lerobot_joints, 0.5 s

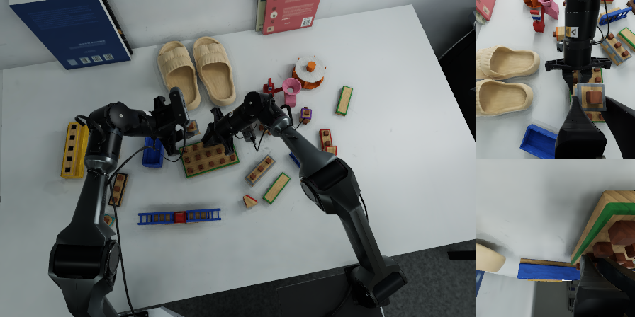R joints 21 146 -124 44 65 90, 452 33 32, -9 68 -73, -99 -11 1, 13. L joints -13 119 -109 -35 70 80, 447 74 172, 14 -58 -80, -99 -9 -11, 31. Camera 118 13 930, 29 -6 -96, -19 -98 0
{"right_j1.pos": 21.0, "right_j2.pos": 146.2, "right_j3.pos": -123.6, "right_j4.pos": 44.2, "right_j5.pos": 65.4, "right_j6.pos": 89.5, "right_grip.pos": 13, "left_j1.pos": -12.6, "left_j2.pos": 118.7, "left_j3.pos": -109.3, "left_j4.pos": -34.8, "left_j5.pos": 69.6, "left_j6.pos": 80.5, "left_grip.pos": 31}

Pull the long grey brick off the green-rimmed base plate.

{"right_j1.pos": 20.6, "right_j2.pos": 145.0, "right_j3.pos": -123.3, "right_j4.pos": 46.4, "right_j5.pos": 65.2, "right_j6.pos": 88.8, "right_grip.pos": 0, "left_j1.pos": -12.2, "left_j2.pos": 122.3, "left_j3.pos": -107.8, "left_j4.pos": -31.7, "left_j5.pos": 68.6, "left_j6.pos": 80.3, "left_grip.pos": 17}
